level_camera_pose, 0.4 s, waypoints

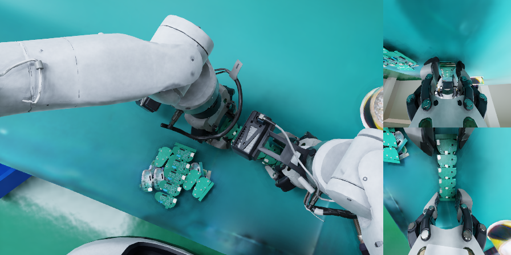R 146 909 117, -34 92 20, 51 0 86, 39. L 56 908 170, 33 93 -19, 50 -1 86, 38. Camera 921, 0 98 18, 100 0 0
R537727279466592520551500586039 L514727292533593481550499586038

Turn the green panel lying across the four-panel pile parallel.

R537725279466592521551500586062 L514725292533593481550500586062
